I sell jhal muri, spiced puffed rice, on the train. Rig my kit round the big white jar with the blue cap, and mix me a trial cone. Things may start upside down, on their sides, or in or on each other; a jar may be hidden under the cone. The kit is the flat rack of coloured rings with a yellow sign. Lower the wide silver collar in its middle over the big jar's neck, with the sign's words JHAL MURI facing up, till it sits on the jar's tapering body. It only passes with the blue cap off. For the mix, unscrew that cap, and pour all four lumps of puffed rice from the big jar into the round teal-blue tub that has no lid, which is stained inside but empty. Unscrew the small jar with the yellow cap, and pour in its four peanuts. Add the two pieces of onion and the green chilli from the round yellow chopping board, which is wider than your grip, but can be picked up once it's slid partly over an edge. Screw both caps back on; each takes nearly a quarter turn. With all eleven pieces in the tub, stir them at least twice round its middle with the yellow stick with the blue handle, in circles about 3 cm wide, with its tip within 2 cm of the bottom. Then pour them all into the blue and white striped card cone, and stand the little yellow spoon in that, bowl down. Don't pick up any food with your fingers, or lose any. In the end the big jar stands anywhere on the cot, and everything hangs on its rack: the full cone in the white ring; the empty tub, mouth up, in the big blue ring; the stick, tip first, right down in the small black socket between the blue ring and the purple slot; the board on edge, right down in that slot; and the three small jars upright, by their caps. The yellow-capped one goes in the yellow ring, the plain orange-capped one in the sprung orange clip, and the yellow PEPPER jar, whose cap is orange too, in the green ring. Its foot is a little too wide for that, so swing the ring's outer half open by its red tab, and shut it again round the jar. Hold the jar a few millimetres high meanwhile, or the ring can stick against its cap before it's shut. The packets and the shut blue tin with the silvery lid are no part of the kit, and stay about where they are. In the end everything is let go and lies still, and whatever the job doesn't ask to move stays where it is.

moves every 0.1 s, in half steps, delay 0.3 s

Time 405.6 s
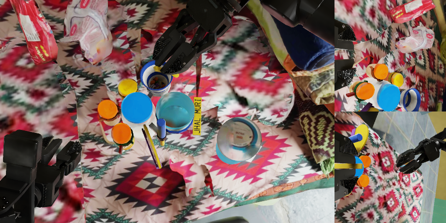C569 R500640327432555451442500581009e597595291 L447659291507571570598510480017e383584194

R473508510493508505492
R473506510493508505492
R473506510493508505492
R477506509493508505492
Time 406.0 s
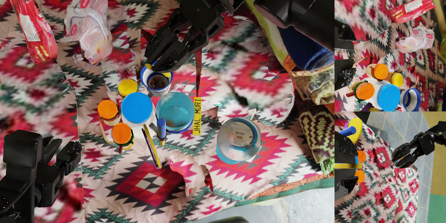C569 R494640328428551452445502584009e594597292 L447659291507571570598510480017e383584194

R482510508493506505492
R484516509493506503492
R484518507495504503492
R485516505495504503492
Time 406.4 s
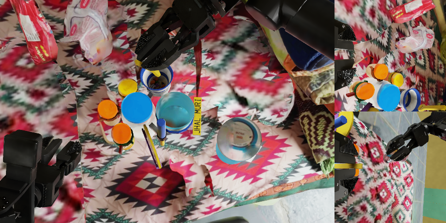C569 R490640330424546453449504586009e591599293 L447659291507571570598510480017e383584194

R487514505495504503492
R488514506497504503492
R493510505
R496512501
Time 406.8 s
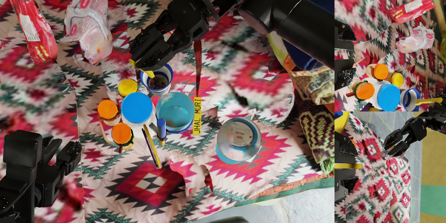C569 R486643332422543454451505587009e588601293 L447659291507571570598510480017e383584194

R498514500
R500516500
R500516500
R500516500498502500492e497518495
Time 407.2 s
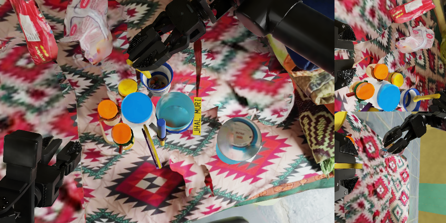C569 R485644332421542455452505588009e586603293 L447659291507571570598510480017e383584194

R500516498e497518495
R500514498
R500512500
R500514500
